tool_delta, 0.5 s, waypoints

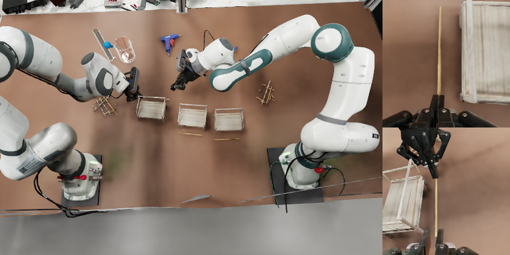R -86 1029 586, -66 73 -15, 10 28 95, 11. L -267 1100 570, 42 91 -3, -7 0 -100, 3. Camera 1145, 0 94 34, 100 0 0

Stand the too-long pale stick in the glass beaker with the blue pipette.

R500500500500500500499 L513498468499498502497
